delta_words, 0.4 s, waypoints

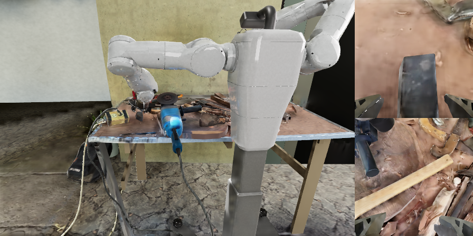R 294 97 1112, -60 79 13, 11 -8 99, 49. L -232 361 1127, -31 70 65, 95 20 24, 53. Camera 402, 0 33 94, 100 0 0

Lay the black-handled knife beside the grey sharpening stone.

R open 1 L up 98 away 3 tipaway 1 open 1
